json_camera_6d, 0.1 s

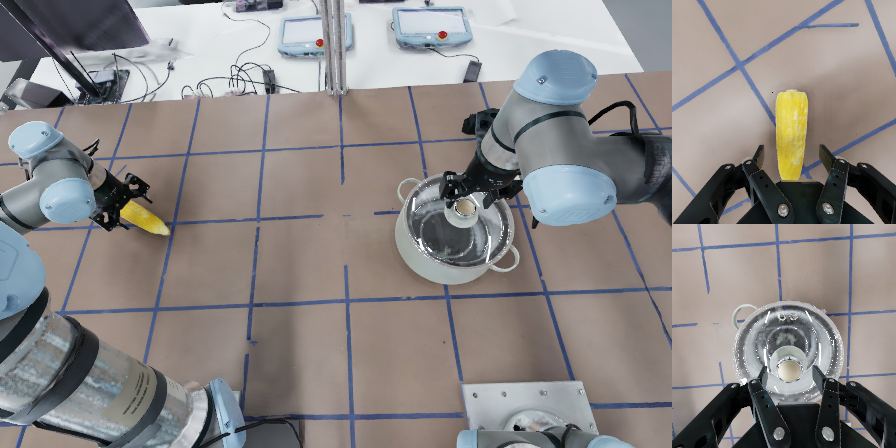R 268 -42 643, 4 42 91, 100 1 -5, 67. L -538 -25 855, 4 42 91, 48 -81 35, 85. Camera 785, -5 -42 -91
{"right": {"position": [0.268, -0.042, 0.643], "rotation": [0.028, -0.909, 0.415, 0.999, 0.007, -0.053], "gripper": 0.067}, "left": {"position": [-0.538, -0.025, 0.855], "rotation": [-0.877, -0.417, 0.238, 0.478, -0.805, 0.351], "gripper": 0.085}}

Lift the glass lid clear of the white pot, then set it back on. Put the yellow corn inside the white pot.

{"right": {"position": [0.268, -0.036, 0.656], "rotation": [0.029, -0.908, 0.417, 0.999, 0.007, -0.053], "gripper": 0.068}, "left": {"position": [-0.536, -0.014, 0.879], "rotation": [-0.874, -0.422, 0.243, 0.484, -0.801, 0.353], "gripper": 0.074}}
